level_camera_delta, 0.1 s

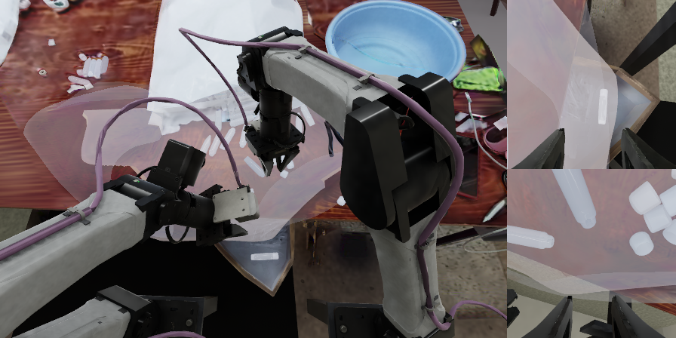R 30 496 229, 1 92 -38, 91 15 39, 27. L -41 516 117, 65 76 -1, 12 -12 -98, 37. Camera 574, -2 91 42, 100 3 0

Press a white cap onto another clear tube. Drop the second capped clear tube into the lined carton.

R524516513507476490499 L487495531506496495501
